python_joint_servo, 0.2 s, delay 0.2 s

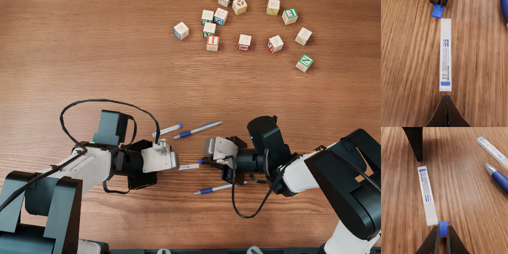R joints 30 108 26 36 -42 -35, 235 8 17, 12 82 -55, 99 -15 0, 9. L joints -10 92 30 -17 38 71, 219 112 14, 5 -64 -77, -99 -11 3, 0. Camera 30 54 898, 32 -1 -95, -1 -100 0
right.servo_j([0.524, 1.880, 0.448, 0.629, -0.727, -0.608])
right.gripper.move(0.009)
left.servo_j([-0.169, 1.612, 0.529, -0.299, 0.664, 1.239])
left.gripper.move(0.000)

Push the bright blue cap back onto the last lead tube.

right.servo_j([0.524, 1.882, 0.420, 0.649, -0.725, -0.605])
right.gripper.move(0.004)
